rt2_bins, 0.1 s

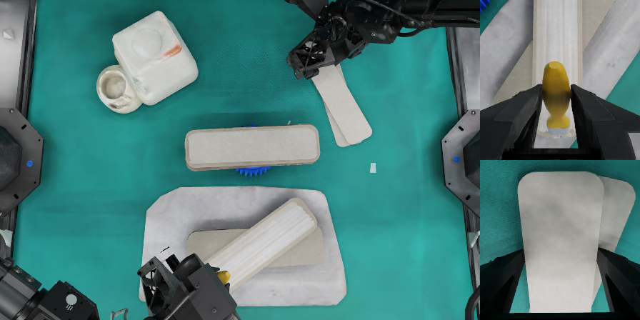R 200 -159 14, 0 -1 -100, 46 -89 1, 55. L -201 35 178, 37 -50 -78, -81 -59 0, 20. Camera -153 3 811, 20 0 -98, 1 -100 0

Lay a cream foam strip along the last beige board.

0 128 128 131 127 129 128 90 128 128 128 128 128 128 226
